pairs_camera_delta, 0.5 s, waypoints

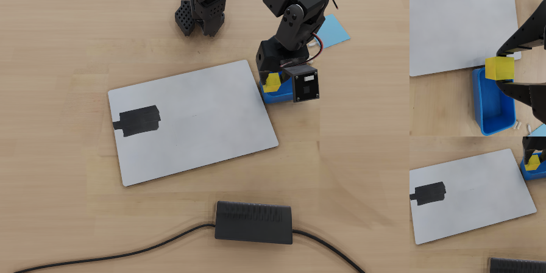R 125 -101 425, -1 33 94, -99 10 -5, 23. Camera 444, 1 -31 -95

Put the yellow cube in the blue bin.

position x=+42 y=-19 z=+10 rotation rx=+0.3 ry=-1.0 rz=-3.5 grip=-14
